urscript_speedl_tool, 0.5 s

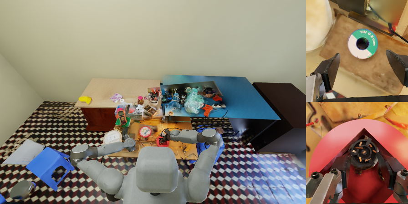R 102 1276 632, -33 91 27, 64 0 77, 40. L -246 1228 560, -19 91 37, 88 0 47, 64. Camera 1317, 0 72 69, 100 -1 0

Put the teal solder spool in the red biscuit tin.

speedl(in_tool([0.013, -0.001, -0.032, 0.00, 0.00, 0.00]), a=5) # right
rq_move(158) # right
speedl(in_tool([0.001, 0.005, 0.041, 0.00, 0.00, 0.00]), a=5) # left
rq_move(89) # left
